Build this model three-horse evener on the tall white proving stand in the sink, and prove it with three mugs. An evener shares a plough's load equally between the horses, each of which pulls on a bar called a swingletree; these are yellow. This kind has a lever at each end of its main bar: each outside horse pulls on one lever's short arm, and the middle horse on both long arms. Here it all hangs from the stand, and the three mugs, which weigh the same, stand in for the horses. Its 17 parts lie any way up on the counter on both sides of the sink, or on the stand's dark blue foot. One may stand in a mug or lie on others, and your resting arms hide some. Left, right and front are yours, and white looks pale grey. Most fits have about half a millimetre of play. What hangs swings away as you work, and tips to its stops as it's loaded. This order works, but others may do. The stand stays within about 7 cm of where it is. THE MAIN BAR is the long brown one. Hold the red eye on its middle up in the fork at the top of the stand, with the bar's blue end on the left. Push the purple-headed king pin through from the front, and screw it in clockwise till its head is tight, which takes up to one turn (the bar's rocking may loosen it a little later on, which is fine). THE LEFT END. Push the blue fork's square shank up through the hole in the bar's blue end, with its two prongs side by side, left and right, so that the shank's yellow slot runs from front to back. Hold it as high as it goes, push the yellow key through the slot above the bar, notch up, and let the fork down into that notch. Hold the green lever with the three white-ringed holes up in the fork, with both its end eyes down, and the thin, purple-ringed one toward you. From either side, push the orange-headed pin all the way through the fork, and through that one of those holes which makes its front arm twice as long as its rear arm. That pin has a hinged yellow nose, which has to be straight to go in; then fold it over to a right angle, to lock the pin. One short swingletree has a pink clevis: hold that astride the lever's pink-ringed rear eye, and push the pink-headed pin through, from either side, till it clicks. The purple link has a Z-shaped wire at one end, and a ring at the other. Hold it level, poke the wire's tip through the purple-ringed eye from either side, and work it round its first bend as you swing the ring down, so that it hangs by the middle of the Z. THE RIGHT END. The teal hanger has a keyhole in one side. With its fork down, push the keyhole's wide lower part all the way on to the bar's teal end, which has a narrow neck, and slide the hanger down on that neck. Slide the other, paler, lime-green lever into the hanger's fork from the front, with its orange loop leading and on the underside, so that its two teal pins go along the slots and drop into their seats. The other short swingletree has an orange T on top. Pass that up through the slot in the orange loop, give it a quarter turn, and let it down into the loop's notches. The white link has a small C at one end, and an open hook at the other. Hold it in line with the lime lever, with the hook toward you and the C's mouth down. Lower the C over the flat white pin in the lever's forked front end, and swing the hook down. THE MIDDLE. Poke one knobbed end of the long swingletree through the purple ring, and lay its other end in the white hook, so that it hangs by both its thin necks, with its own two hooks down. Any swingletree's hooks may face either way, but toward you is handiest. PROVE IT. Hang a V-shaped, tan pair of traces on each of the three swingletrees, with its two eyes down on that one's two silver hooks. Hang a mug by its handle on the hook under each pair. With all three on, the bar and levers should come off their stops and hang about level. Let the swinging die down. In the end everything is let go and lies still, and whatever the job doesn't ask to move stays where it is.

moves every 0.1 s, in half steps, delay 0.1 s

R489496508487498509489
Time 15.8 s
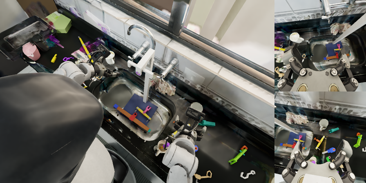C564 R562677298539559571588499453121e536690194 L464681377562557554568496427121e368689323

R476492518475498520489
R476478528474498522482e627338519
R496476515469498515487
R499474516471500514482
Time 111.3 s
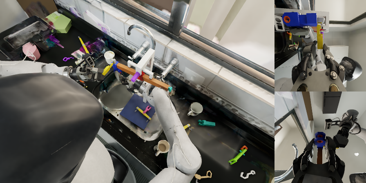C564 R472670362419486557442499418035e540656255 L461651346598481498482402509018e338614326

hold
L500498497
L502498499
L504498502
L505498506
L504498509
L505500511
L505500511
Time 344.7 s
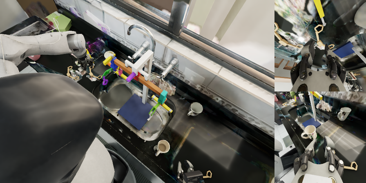C564 R554701256483535592598508515024e538615164 L414722404507600506599492513028e370617350

R528514477470522502500 L489522513492482506500
R526512478471522504500e485452521 L496508505
R525512480472522506500e488456521
R523516481471522508500
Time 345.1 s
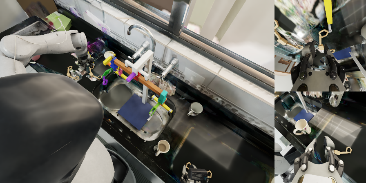C564 R560704252497555584599512496024e535605166 L413726406503600501597497524025e376620353

R523514484474524509500
R522512486477524509500 Le511492502
R521512488477524512500 Le513492501
R522512489477526512500
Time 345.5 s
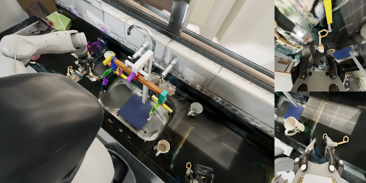C564 R566708248507569572595517475024e533600169 L413726406503600501597497524025e376620353

R521512492479526512500
R520512493482528516500
R520512493483528515500
R521512495483528515500
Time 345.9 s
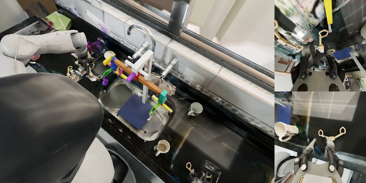C564 R571711246513581558585520452024e534598171 L412726406503600501597497524025e377619353

R519514496483528515500
R520514498483528515500
R518514497485530516500e519528496
R518514497485530516500e521532495
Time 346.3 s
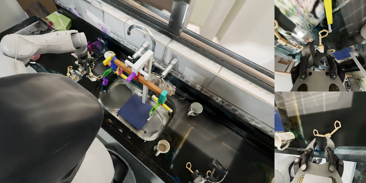C564 R576714243516589543570521432024e536601172 L413726406503600501597497524025e377619353

R518512502486528518500 Le511494502
R520512500485528516500 Le513492501
R520514498485530516500
R518516497485530516500
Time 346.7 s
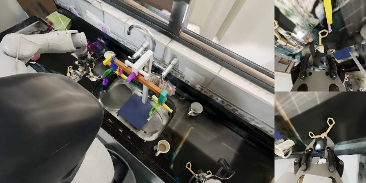C564 R581717241513595528550518415024e541607173 L413726406503600501597497524025e378618353

R520516498485530516500
R518516497485530516500
R510512500493516510500
R507512500493514510500
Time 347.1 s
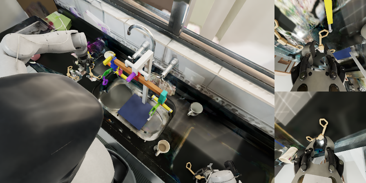C564 R586719240508599515530512405024e546613176 L412726406503600501597497524025e378618353

R509510496488518511500
R512510499490518510500
R504508499495510506500
R503508498495508506500
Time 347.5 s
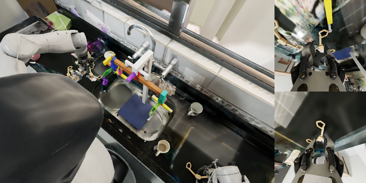C564 R588721239503600508518507402024e550616180 L413726406503600501597497524025e379618353

R505506496493512507500
R509506496492514506500
R508508497492512506500e509484543
R506506498495510506500e507478544
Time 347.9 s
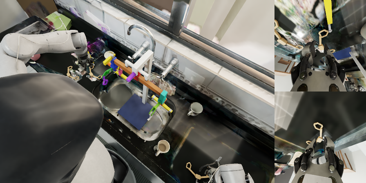C564 R589722238499600504509504400024e551616184 L413726406503600501597497524025e379618353

R508502497494504502500 Le510496500
R503502498 Le510496500
hold
hold
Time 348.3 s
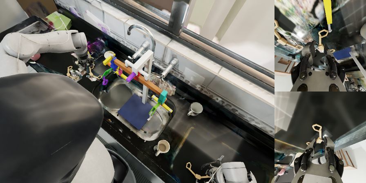C564 R590723237497600501506501400024e552614189 L413726406503600501597497524025e379617353

hold
hold
hold
hold
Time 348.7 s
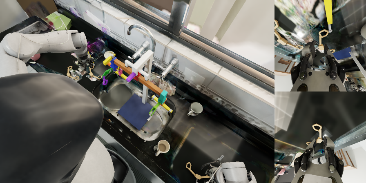C564 R590723238497600501506501400024e552614189 L412726406503600501597497524025e380617353

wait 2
R499520498 L501520502
R499540498 L501540502
R496542495 L499542496
R496532495 L499530496
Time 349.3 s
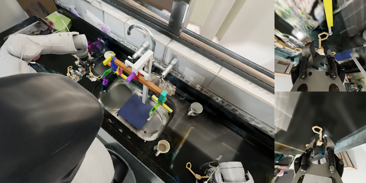C564 R590727238497600501506501400024e553616190 L413730406503600501597497524025e381619353

R499518498 L502516499
R500512500e502494513 L500510500
R500508500e501490514 L500508500
R504506495 L502508499
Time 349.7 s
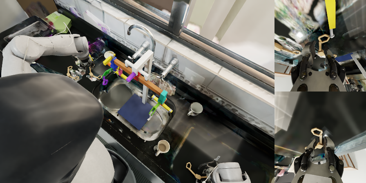C564 R590731238497600501506502400024e554617192 L412734406503600501597497524025e382622354

R502504496500500500488 L502504499498500501488
R502502499502500499488 L502502499498500501488
R500502500500500500492 L502500499500500500492
R499502498 L500502497
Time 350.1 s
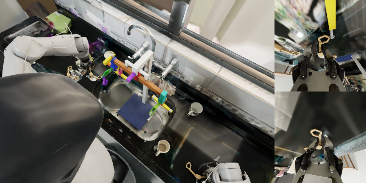C564 R590731237497600501506501400013e554617193 L413734406502600501597497524014e383622354

hold
hold
hold
R500500500502500499487 L499500498500500500488
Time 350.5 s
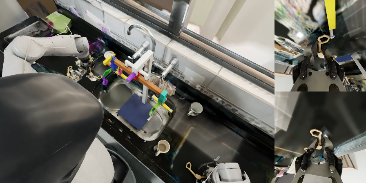C564 R590732237497600501506501400012e554617193 L413734406503600501597497524013e382622354

R500500500500500500487 L499500498500500500488
R500500500500500500494 L498500501500500500494
R500500500500500500494 L498500501500500500494
R500500500500500500494 L500500500500500500494
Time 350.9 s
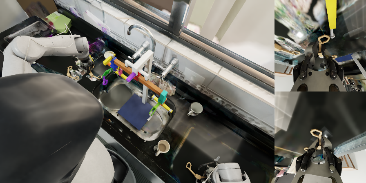C564 R590732237497600501506501400007e554616193 L413735406503600501597497524007e382622354

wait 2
R500480500 L500480500
R500460500 L500460500
R504448502 L501448504
R504446502 L501448502
R504468502e488472504 L501470502
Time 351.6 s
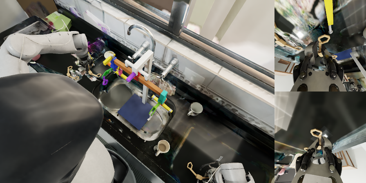C564 R589724237496600501506501400007e552613191 L413727406503600501597497524007e380618353

R504488502e494484509 L500490500
hold
hold
hold
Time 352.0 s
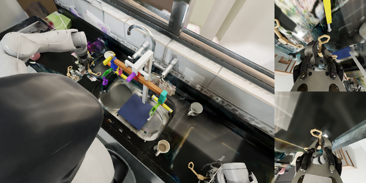C564 R590722237497600501506501400007e551610191 L413724406503600501597497524007e378616352

hold
R485484523510500497494 L504496492505498494494
R468470545520498498494 L511490485512494486494
R459464557524498500494 L518486477514494482494
R473476537517500500494 L517488483508498487494
R473476537517500500494 L516488481508496487494
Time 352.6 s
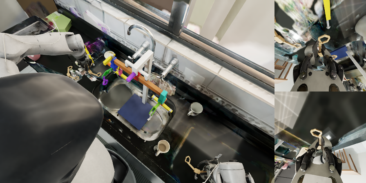C564 R584717245498599513507513401007e549609185 L414723403510599509596488527007e369615349

R467470546522500499494e486494473 L515486484513494483494
R461464555524498500494e484496472 L518486477513494481494
R475474533516498498494 L513490483509496486494
R473476537519500499494 L513490481509498486494e459508478
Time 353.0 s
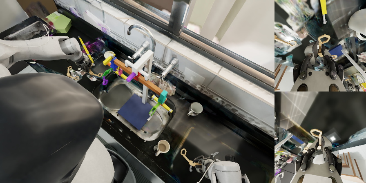C564 R578711253499596527508527404007e546609180 L417721400520596518593476529007e358618344

R465472547523502498494 L514488482515496484494e449518470
R458468555526500498494 L517486475514494482494
R458472558528504497494 L520486470516494478494
R457476561531506495494 L525484470518496474494
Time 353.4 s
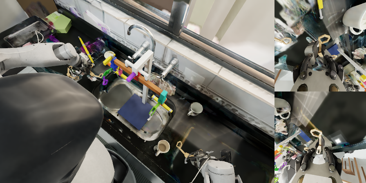C564 R572706262502591542507541409007e545612174 L419719397529591529588463528007e347624338

R463482544522504496494 L526488474512498479494
R463488544524510495494 L533484474516496474494
R463492554530516490494 L532478472523496474494
R448498558531516492494 L531486458522496469494e468572422
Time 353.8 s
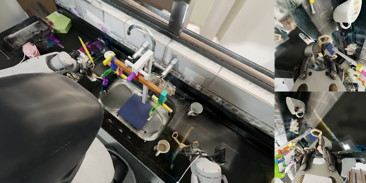C564 R566703272511581558504558418007e544619170 L424717392542581541581446524007e335647324

R448498558531516492494 L532486459523498471494
R448502558533514491494 L528496457521500475494
R446504559533514491494 L534494458523500474494
R443506558534516493494 L538496460523498474494
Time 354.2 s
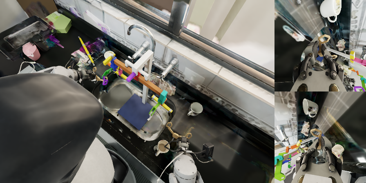C564 R558702283527564572503574433007e546637168 L432713385557561555567427512007e331658310

R443504561537516493494 L543496461523498474494
R443508561534514493494e452664532 L550496466521498475494
R446508562532512489494 L555494470521498475494
R449510562532512487494 L563490474523496474494e531566478
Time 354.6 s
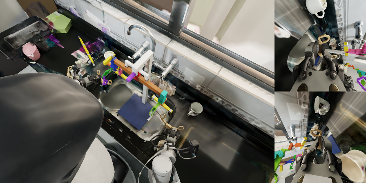C564 R549703294542541581506588452007e539672171 L442711379566538565552414498007e331666303

R449512559532512487494 L565494477523494474494e541578475
R453514554527512490494 L563492481521494475494
R461514545523510491494 L554494486516496478494
R469510539519508492494 L545496490513496483494
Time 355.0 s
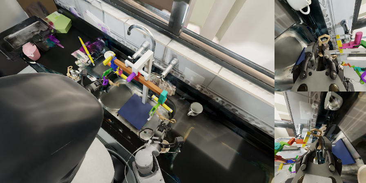C564 R541704304553518583513595471007e529691181 L454708375568514572536408484007e338679299

R482508523509504496494 L525500494506498491494
R484504519508504497494 L521498495505498494494
R488500518511506495494 L520496498509498491494
R484504519509504496494 L522498496507498490494
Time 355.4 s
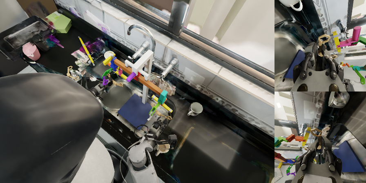C564 R537705309557508582517596479007e524697187 L460707374567504574529407479007e344685298

R489504515506502495494 L516500498505498494494
R491502514506502498494 L515498497504498495494
R494502512506504498494e479516512 L512498499504498495494
R491502511505502496494e478514511 L510498497504498495494
